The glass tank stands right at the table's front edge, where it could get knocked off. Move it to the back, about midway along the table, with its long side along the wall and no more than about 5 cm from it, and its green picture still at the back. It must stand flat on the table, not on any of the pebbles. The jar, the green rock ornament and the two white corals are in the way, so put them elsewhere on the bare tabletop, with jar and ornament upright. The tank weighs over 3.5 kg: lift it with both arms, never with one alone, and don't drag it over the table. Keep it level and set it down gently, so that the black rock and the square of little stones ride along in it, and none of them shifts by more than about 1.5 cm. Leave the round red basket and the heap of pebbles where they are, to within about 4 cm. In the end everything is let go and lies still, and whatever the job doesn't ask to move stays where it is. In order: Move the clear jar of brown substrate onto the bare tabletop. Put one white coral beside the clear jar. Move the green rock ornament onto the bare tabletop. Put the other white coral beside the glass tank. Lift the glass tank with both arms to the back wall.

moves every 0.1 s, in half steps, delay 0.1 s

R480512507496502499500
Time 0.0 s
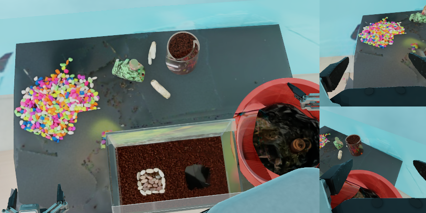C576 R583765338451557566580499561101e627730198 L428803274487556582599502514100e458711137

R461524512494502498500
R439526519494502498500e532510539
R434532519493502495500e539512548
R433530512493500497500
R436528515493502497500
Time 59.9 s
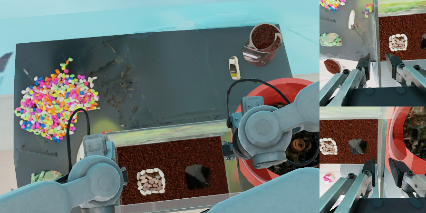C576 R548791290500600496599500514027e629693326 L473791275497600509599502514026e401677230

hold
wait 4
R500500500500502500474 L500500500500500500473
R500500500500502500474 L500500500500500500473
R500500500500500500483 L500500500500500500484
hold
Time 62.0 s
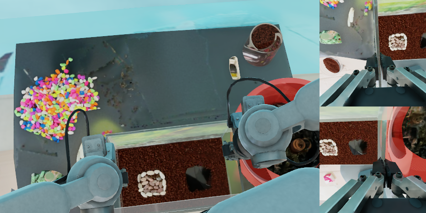C576 R548789290501600495599500513005e628690327 L474790274498600508599501514005e401676229

R499482504 L498480510
R499482504 L496480509
R499484504 L496482509
R498488506 L496484511
R498490506 L496488511
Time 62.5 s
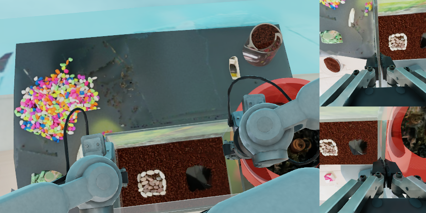C576 R548787290501600495599500513005e628689327 L474787274498600508599501514005e401675228

R499492504 L498490510
R500494504 L498492510
R499494504 L496492509
R499494504e499490502 L496492509
R499494504 L496492509
R499494504 L496492509
R499494504 L496492509
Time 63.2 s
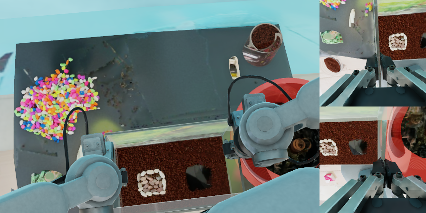C576 R548787290501600496599500513005e628688327 L473787274498600508599501514005e401675228

R499494502 L497492507
R502496501 L500496506
L500498504
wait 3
R498498506 L497498507
R496498509 L496498511
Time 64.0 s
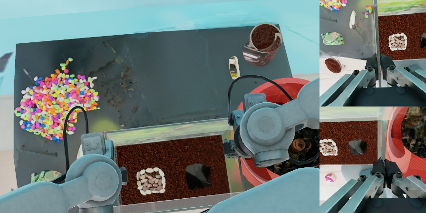C576 R548786290500600496599500513005e628688327 L473786275498600509599501514005e401674228

R494500519 L494500521
R491500527 L491500529
R489500532 L488498536
R488500536 L487498538
R490500537 L488498540
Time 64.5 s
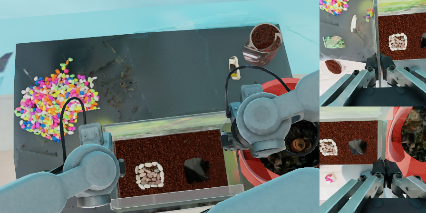C576 R546786296501600496599500514005e629687327 L472786280498600508599501514005e401674230

R490500537 L488498540
R490498537 L488498540
R489498539 L487498542
R489498539e503506497 L487498542
R489500539e503510497 L487498542
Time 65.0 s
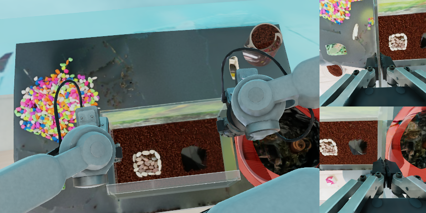C576 R544786304501600496599500514005e629686327 L470786289498600508599501513005e402673235

R490500537 L487498542502502501495
R490500537 L489498543
R492498538500502500496 L489498543
R491498539 L489498545
R488498540 L489496545
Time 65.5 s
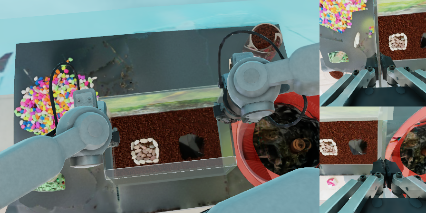C576 R543786312501600495599499513005e629686327 L468787297498600508599501512005e404672239

R489498539502502501496 L489496545
R491498539e501508498 L489496545
R492498542e503510497 L490496546
R493498540 L490496546
R493498540 L491496544502502501495
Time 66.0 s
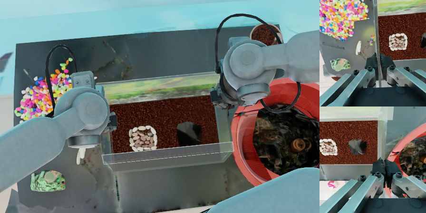C576 R541786320501600496599499513005e629687327 L467787306498600508599501512005e406672244

R493498540501504503496 L491496544
R492496542 L490496546
R494496543 L492494546e513484527
R491496544 L491496544e515482527
R489496543 L489496543
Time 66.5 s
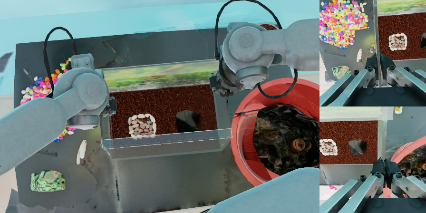C576 R541786328501600496599500511005e629687327 L466786315498600508599501511005e408671250

R489494543 L489496545
R491494544 L490494546
R490494546e492510503 L489494545
R490494546e492512503 L489494545
R491496544 L491496544e517484526
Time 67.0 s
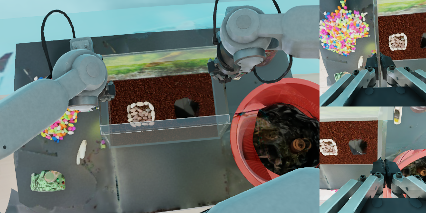C576 R540786337500600496599500511005e627687328 L465786323498600508599501511005e411669256

R492496542 L491498544e520480530
R492496542 L489496543
R489494543 L487494544
R489494545 L489494545
R490494546 L490494548
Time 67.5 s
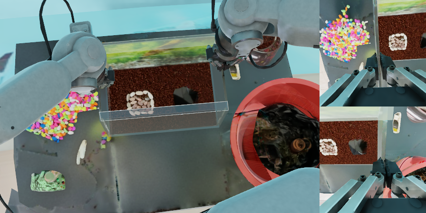C576 R539786345501600495599500511005e625688329 L464787331498600508599501511005e415667262

R490494546 L490496546e522486526
R490494546 L490496546e522484526
R489494545 L489496545
R489494545e487510506 L486494546
R490494541e487510506 L487496542
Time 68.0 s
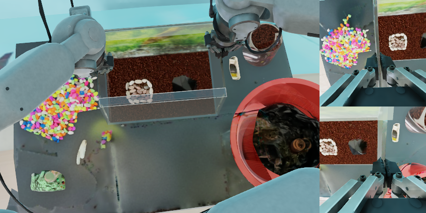C576 R538786353501600496599500512005e623688330 L464787340498600508599501511005e420666267

R491496533 L491496533
R493496527 L491496527e519482518
R492494525 L492496525e519478516
R490494524 L490494524
R489494523 L489492523
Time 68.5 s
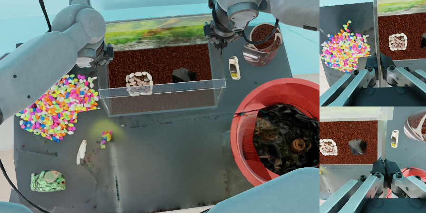C576 R538787358501600496599499511005e621689331 L463788345498600508599501511005e423665271

R491492518 L490492520
R493492519 L492492520e513482510
R494492521 L492494520e516480513
R492492520 L489492522
R491492516 L489490517
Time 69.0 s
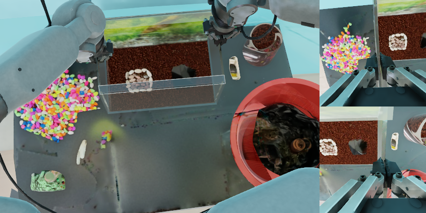C576 R538787360501600495599499511005e620689331 L463788347498600508599501511005e425663273

R490490513 L490490513
R491490512 L491492512
R493490512 L491492512
R493490512 L491492512
R493490512 L493492512
R493490512 L493490512
R494492510 L492492510
R494494509 L492494510
R495494507 L494496509
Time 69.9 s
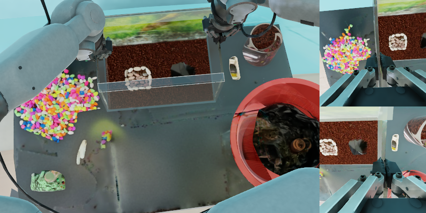C576 R537787361501600496599500511005e620689331 L463787348498600508599501511005e426663273

R496496505 L495496507
R496496505 L493496506
R496496505 L493496506
R496496505 L493496506
R496496505 L493496506
R496496505 L493496506
R497496503 L496496505
R497498501 L497498503
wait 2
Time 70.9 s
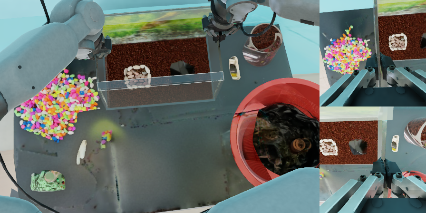C576 R537786362500600496599500511005e620689331 L462787349498600509599501511005e426662273

hold
R498504499 L497504501
R498508499 L497508501
R498512499 L498512499
R500516496 L500514496
R502518494 L501516496e512494509
R502518494 L501516496e513492511
R500500500 L500500500
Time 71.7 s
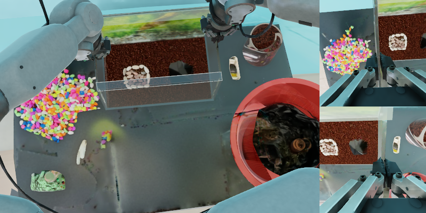C576 R536788362500600497599500511005e619690331 L462789349498600509599501511005e426662274

R500500500 L500500500
R503490503
R503482503
R504472501
R504470501
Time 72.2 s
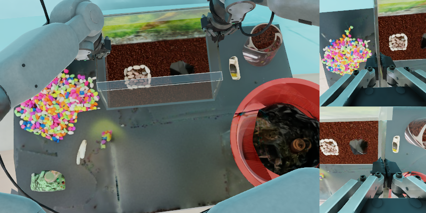C576 R537786362500600496599500511006e620690331 L462789349498600509599501511005e427662275

R504472501 L499504497
R504466500 L499502497
R506462502
R504486500e506506496 L496502499
L495504496
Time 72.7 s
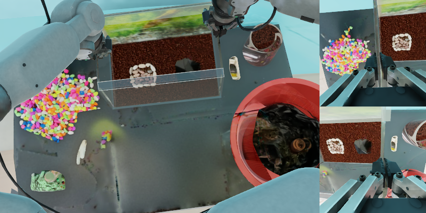C576 R537780363500600496599501511006e621692330 L463789349498600509599501511006e427662275

R503502499 L495504496
R504502500 L495504496
R504502500 L495504496
R504502500 L495504496
R504508500 L495502496
R504512500 L495502496
R504516500 L495502496
R505518498 L497500497
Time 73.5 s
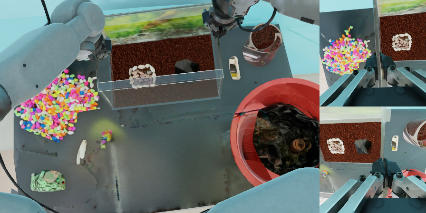C576 R536781363499600496599501511006e621693330 L462789349498600509599501511006e427662275

R505520498e499486502 L497500497
R507522499e499484504
R508518501 Le504488501
R507518503 L498498499e506486502
R508518501 L497496501
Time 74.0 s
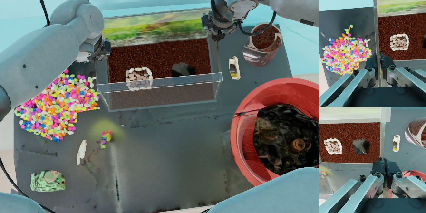C576 R536785362499600496599502511006e621692330 L462790348498600509599501511006e427661275

R509520499 L500496500
R511516500 L502496501
R511514500 L501498503
R500500500500500500495 L500500500
R500500500
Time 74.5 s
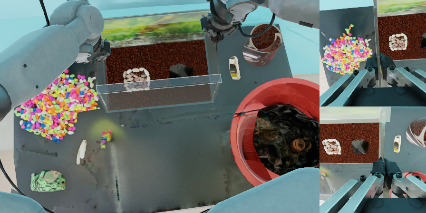C576 R536786362498600496599502512005e621693330 L461790348498600509599501511005e428661275

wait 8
R502502501
R504504501 L502500501
R504506501 L504502501
R504510500 L504502501
R506512500 L504502500
R507512499 L506504500
R507512499 L506506500
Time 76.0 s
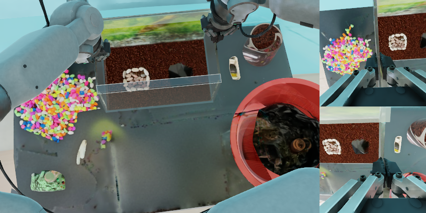C576 R536787362498600497599503512005e621693330 L461790348498600509599501511005e428660275

R507512499e499492502 L506506500
R505510498e499492504 L504506500
R507510499 L504506500
R505510498 L504506500
R505510498 L504506500
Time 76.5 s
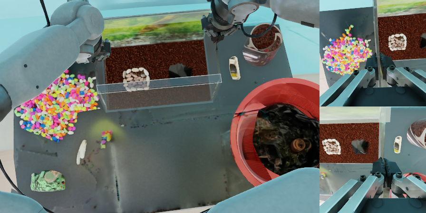C576 R536787362498600497599503512005e621692330 L461790348498600509599501511005e428660275

R505510498 L504506500
R505510498 L504506500
R505510498 L504506500
R505510498 L504506500
R505510498 L504506500
R505510498 L504506500
R505510498 L504506500
R505510498 L504506500
R505510498 L504506500
R505508498499500497540 L504506500500500500540
R505508498499500497540 L504506500500500500540
R503510493498500499540 L510508491496500499540
R501512487498500499524 L514510486497500497523
R501494486503500499511 L516494487501502496511
R501478486507498499500 L514478486507502499500
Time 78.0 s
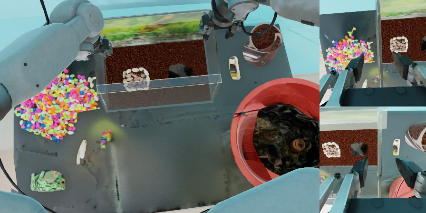C576 R537786364499600500599501510054e622690330 L460789350496599512599503512053e427659273

R498454478513496499500 L516454481513502499500
R498440471517498500500 L518442471518502498500
R498436452521496502500 L521440452520502499500
R499442437521496502500 L524446434518502498500
R498458435514494501500 L527464433512504498500
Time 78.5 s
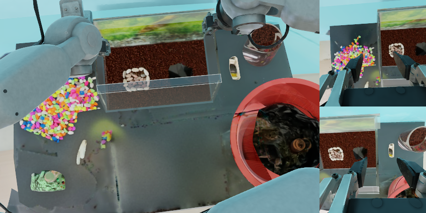C576 R538771359499598518600500509055e627686328 L460772346494595531599502513054e420651262

R498470445510494502500 L522476444510504497500e467500448
R501490466 L519494462e479510472
R500504478e502490501 L519508475
R501510487e499490502 L517512485
R501510486 L512512485
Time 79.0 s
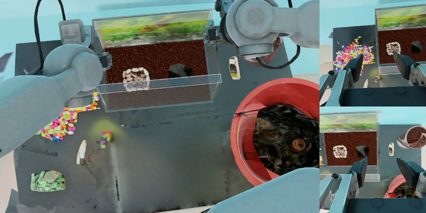C576 R538766355497597524599500511055e630684326 L461768341494593536599502512054e415649253

R500510485 L512512485
R500512485 L512512485
R500512485 L512512485
R501512486 L512512485
R500512485 L511512489
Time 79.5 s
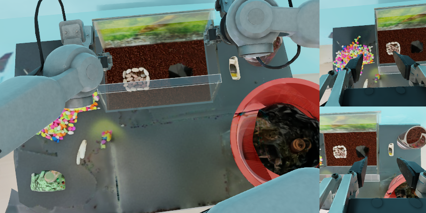C576 R538766355497597524599500511055e630683326 L462768340494593536599501512054e415649253

R500512485 L507508492
R501512486 L504504495
R501512486 L503504497
R500512485 L503504497
R501512486 L503504497
R501512486 L503504497
R501512486 L503504497
R501512486 L501504496
R501512486
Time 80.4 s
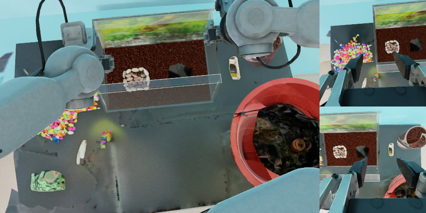C576 R538766354497597524599500511055e630683326 L463769339495594535599501512054e415650254

R501508487
R499506491
R500504496
R500502496
hold
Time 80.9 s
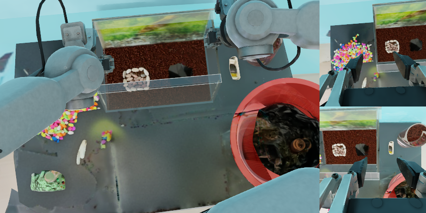C576 R538767353497597523599500511055e630683326 L463769339495594535599501512054e415650254

hold
hold
hold
hold
hold
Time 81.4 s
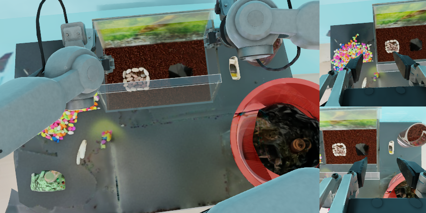C576 R538767353497597523599500512055e630683326 L463769339495594535599501512054e415650254

hold
hold
hold
hold
hold
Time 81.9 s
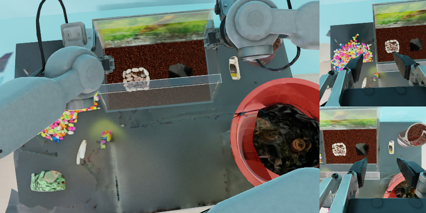C576 R538767353497597523599500512055e630683326 L463769339495594535599501512054e415650254

done
